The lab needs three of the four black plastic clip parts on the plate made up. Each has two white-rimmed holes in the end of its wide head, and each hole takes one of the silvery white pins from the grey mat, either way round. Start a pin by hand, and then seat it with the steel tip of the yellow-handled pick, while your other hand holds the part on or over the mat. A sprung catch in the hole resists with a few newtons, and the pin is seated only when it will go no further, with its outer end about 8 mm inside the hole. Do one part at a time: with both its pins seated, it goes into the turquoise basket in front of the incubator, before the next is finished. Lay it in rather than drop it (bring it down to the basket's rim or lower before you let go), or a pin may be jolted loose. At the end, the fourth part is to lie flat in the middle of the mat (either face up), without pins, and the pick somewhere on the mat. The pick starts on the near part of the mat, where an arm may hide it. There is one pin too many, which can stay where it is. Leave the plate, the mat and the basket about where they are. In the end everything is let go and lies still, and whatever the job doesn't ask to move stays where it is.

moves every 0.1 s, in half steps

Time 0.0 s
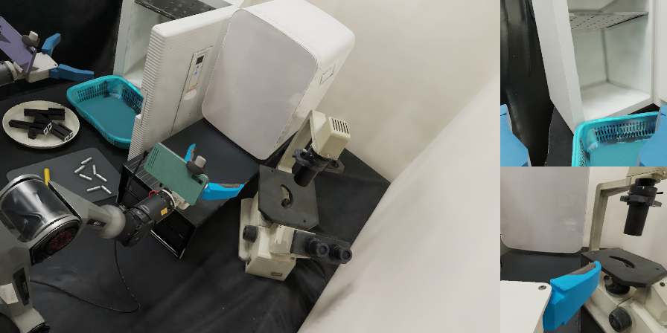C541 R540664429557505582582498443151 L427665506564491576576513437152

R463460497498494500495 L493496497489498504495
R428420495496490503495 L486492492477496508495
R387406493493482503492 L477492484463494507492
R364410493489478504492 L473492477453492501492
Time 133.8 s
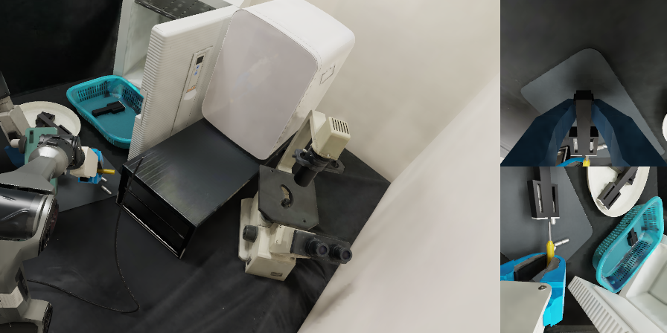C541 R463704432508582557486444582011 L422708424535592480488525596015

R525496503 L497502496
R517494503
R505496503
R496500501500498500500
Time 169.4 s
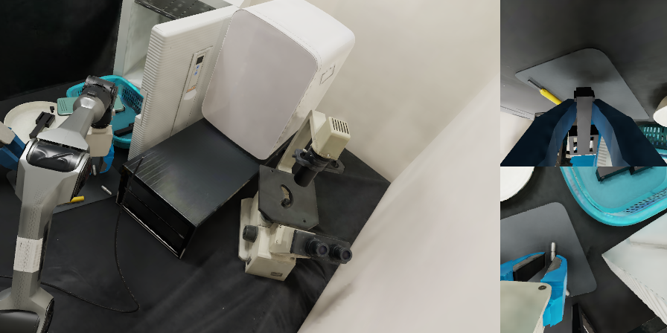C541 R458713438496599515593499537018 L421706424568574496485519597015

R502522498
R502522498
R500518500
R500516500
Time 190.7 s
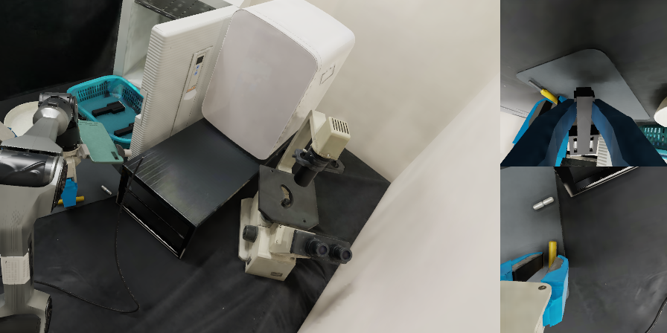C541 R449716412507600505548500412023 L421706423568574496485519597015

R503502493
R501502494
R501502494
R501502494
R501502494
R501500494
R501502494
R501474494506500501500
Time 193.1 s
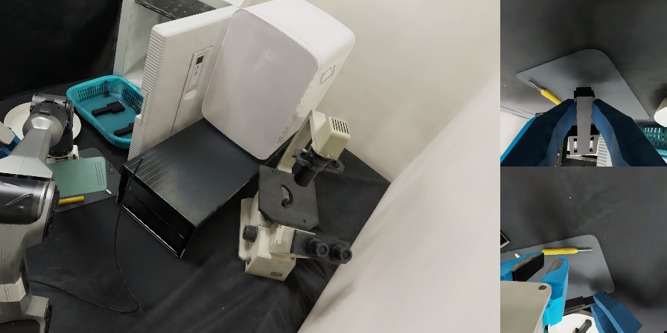C541 R450704410506598517403510478023 L421706423568574496485519597015

R492504501505646528500
R492508501503642526500
R491510506501638524500
R491510508500626520500
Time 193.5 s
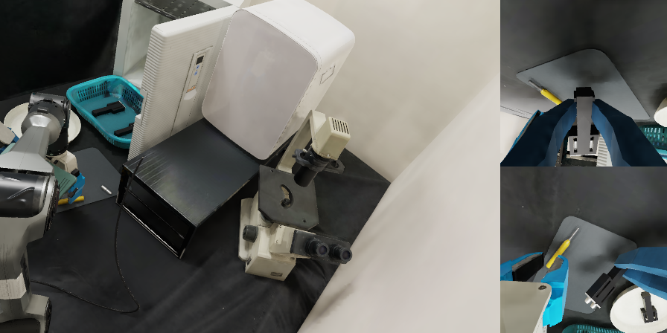C541 R450707408506599511415500553023 L421706423568574496485519597015

R491510508499614518500
R493508507500586512500
R494508509500560508500
R494504509501534506500
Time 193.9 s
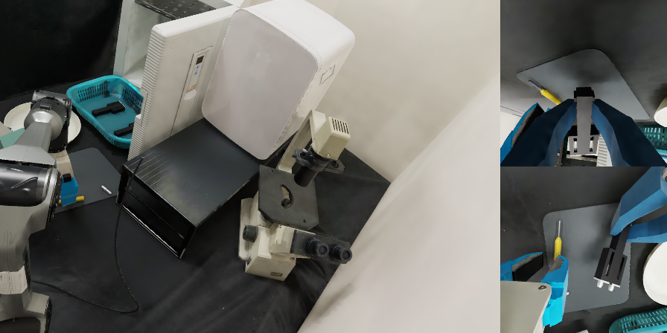C541 R450710408505600506448498585023 L421706423568574496485519597015

R496498511503516504500
R496494511505508503500
R496492511504504501500
R496492511
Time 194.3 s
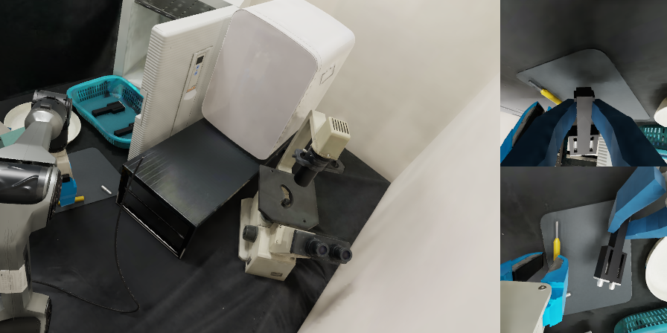C541 R449710408505600505451498587023 L421706423568574496485519597015

R496494511
R498494511
R498494511
R498494511
R498494511
R498494511
R498494511
R498494511
R498494509
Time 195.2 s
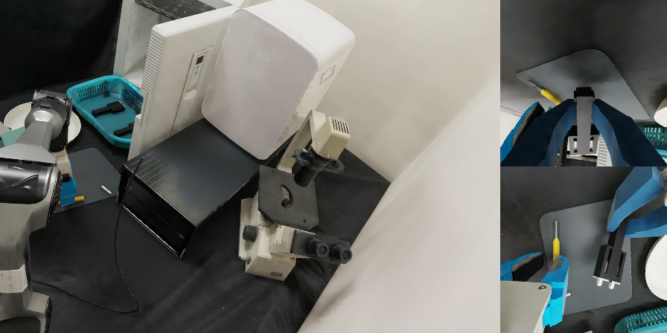C541 R449710408505600505451498587023 L421706423568574496485519597015

R499494506
R499494506
R499496506
R499496506
R499496504
R499496504
R499496504
R499496504
R499496504
R499496504
R499496504
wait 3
R498506502
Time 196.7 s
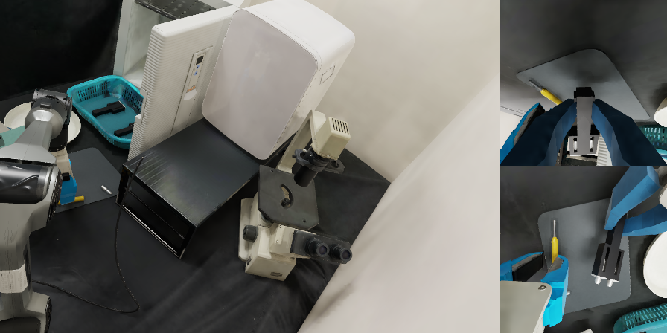C541 R449710409505600506452497588023 L421706423568574496485519597015

R498512502498500500500
R498520502
R500526498494500499500
R499528496494500499500
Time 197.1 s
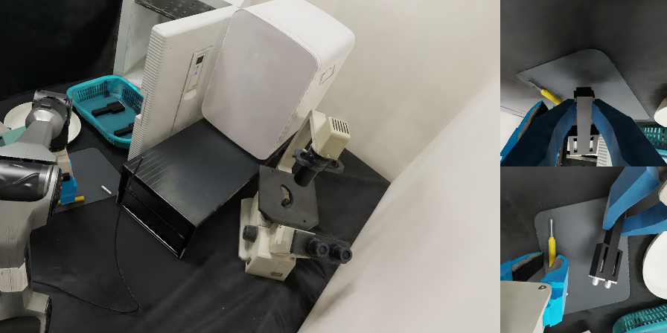C541 R449711410505600506452497588023 L421706423568574496485519597015

R501524496494500499500
R501522496
R501524496
R501522496
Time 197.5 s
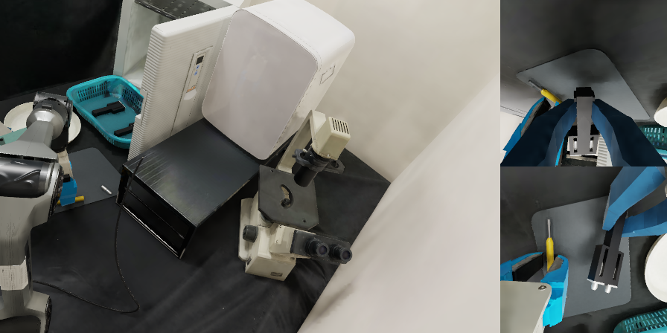C541 R449713411505600505452497588023 L421706423568574496485519597015

R500522492
R502520487
R502516487
R502514487
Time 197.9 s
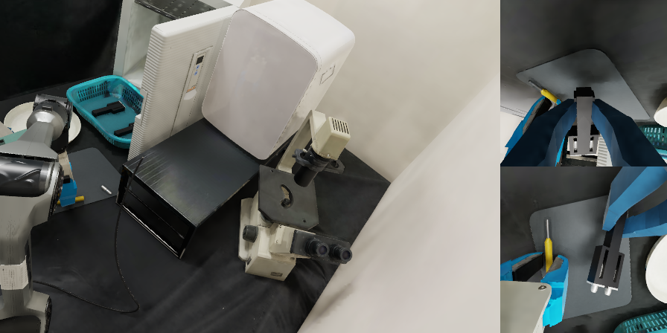C541 R449714411505600505452497588023 L421706423568574496485519597015

R502514489
R502514487
R502514489
R502512487
R502512487
R502512487
R502512487
R502512489
R502510489
R501508494
R501506494
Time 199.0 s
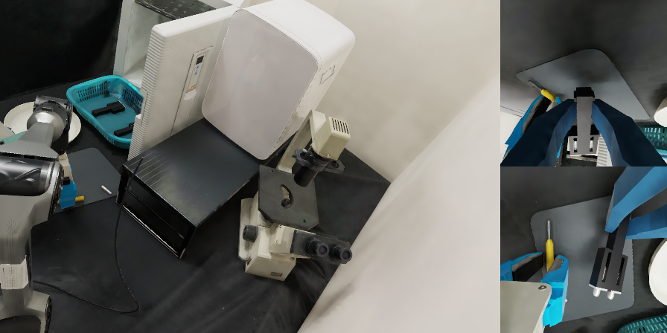C541 R449716410505600504452499588023 L421706423568574496485519597015

R501504496
R501504496
R501504496
R501504496
R501504496
R500504498
R500504498
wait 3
R500502498498500500495
R500502498498500500495
R500502498498500500492
R500500500500500500492
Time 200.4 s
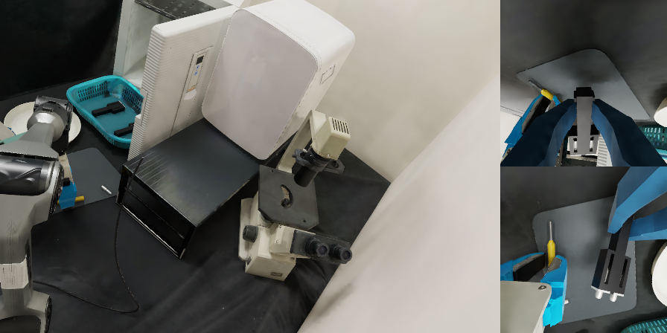C541 R449716409505600503452500588016 L421706423568574496485519597015

R498500502500500502493
R498500502500500502494
R500500500500500500495
R500500500500498500495
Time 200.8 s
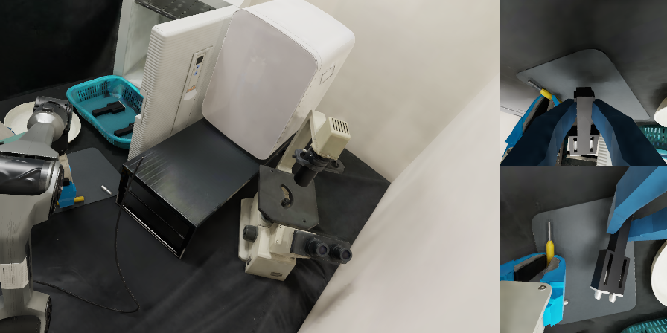C541 R449716409505600503452499588011 L421706423568574496485519597015

R500500500500498500495
R500500502500500500495
R500500502500500500506
hold
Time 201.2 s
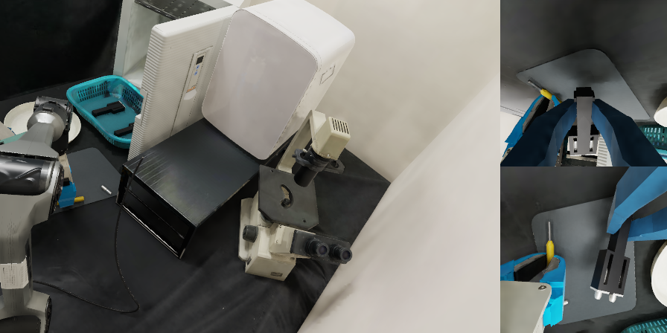C541 R449716409505600503452499588011 L421706423568574496485519597015

R500484500
R500468500
R514456530510506500500
R529450554518512501500
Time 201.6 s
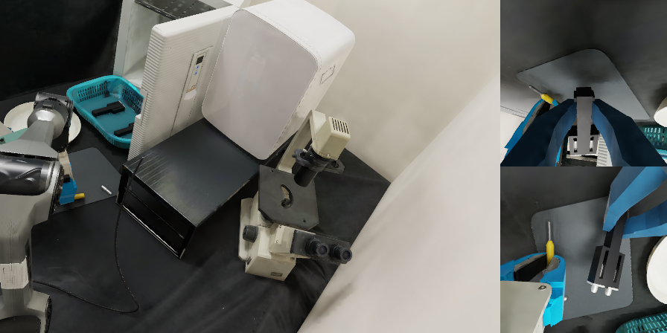C541 R449713411504600505453498588011 L421706423568574496485519597015

R538458570537522501500
R546468579549532501500
R549472578560536503500 L502496500497504507500
R556470571562536505500 L504492499492510514500
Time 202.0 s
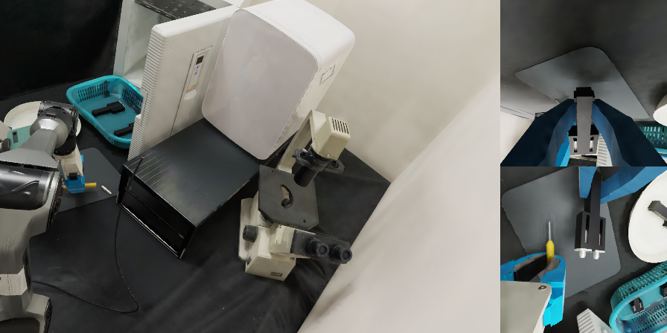C541 R454710421505596527468476592011 L422706424567574496486519597015

R564454557562532506500 L504490499486514531500
R568438548562530506500 L500492492479520549500
R563434533552522504500 L499506492481514559500
R555434522539514503500 L495518493485510560500
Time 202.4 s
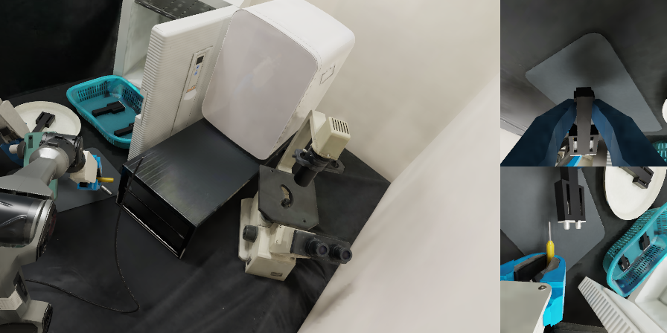C541 R464705426508585552485450585011 L424704424547587482490525596015

R529460513523506502500 L491530496489504541500
R504482509514502499500 L489534498494500523500
R493492507508500499500 L489526498498500511500
R495492507506500499500 L494516499
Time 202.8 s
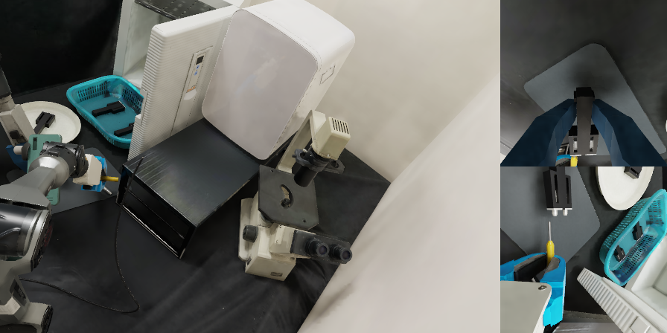C541 R466704426509582556488445583011 L423707423535591479488527596015

R500486508506498497500 L496510499
R500484510506496497500 L496510501
R500486508506496497500 L496510501
R500486508506496497500 L496510501
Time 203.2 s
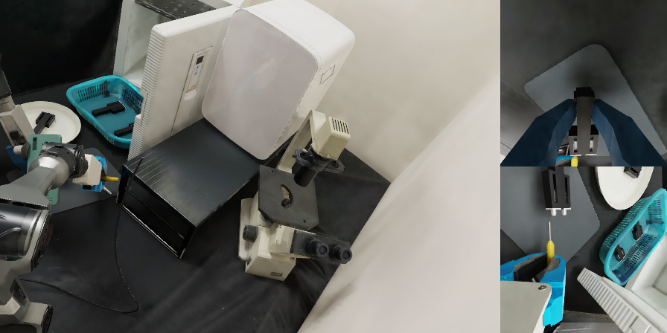C541 R466704426509582556488445583011 L423707423535591479488527596015

R500486508506498497500 L496510501
R500484508506498497500 L496510501
R500484510506496499500 L494510501
R500484510506496499500 L496508501
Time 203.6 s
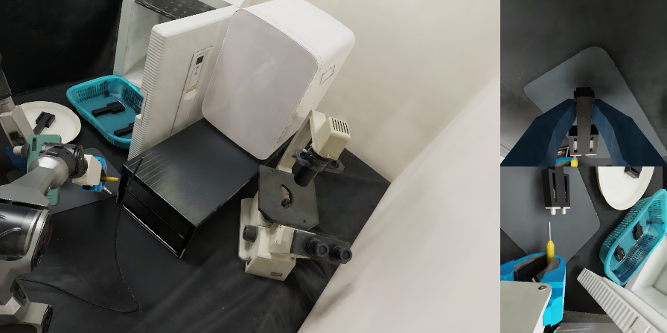C541 R466704426509582556488445582011 L422708423534592479487527596015

R500484510506496497500 L496506501
R501484508
R501484508
R503484507
